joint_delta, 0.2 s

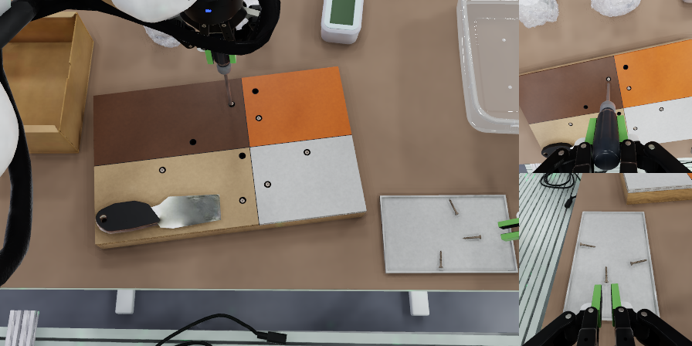R joints 44 -13 -66 -152 41 116 -140, 351 -368 43, -6 79 -61, 100 7 0, 14. L joints -28 18 -2 -85 1 104 -31, 568 80 210, 0 0 -100, 3 -100 0, 27. Camera 153 0 856, 34 3 -94, 1 -100 -3

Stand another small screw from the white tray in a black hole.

R519501515481532527496501 L500509501506500503502473
